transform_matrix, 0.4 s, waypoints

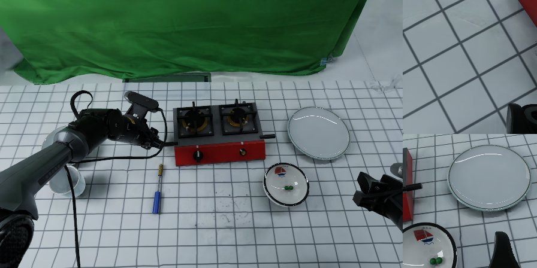R 260 -317 194, 78 -3 -62, -9 -99 -6, 38. L 425 161 61, 36 -22 -91, -47 -88 2, 27. Camera 89 18 676, 49 1 -87, 1 -100 0
right matrix: 0.615 -0.091 0.784 0.260 -0.105 -0.994 -0.033 -0.317 0.782 -0.062 -0.620 0.194; gripper: 0.038
left matrix: 0.804 -0.470 0.364 0.425 -0.418 -0.882 -0.215 0.161 0.422 0.021 -0.906 0.061; gripper: 0.027

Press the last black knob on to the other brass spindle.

right matrix: 0.457 0.117 0.882 0.356 -0.143 -0.969 0.203 -0.213 0.878 -0.218 -0.426 0.211
left matrix: 0.859 -0.265 0.438 0.429 -0.014 -0.867 -0.498 0.103 0.512 0.421 -0.749 0.165; gripper: 0.000
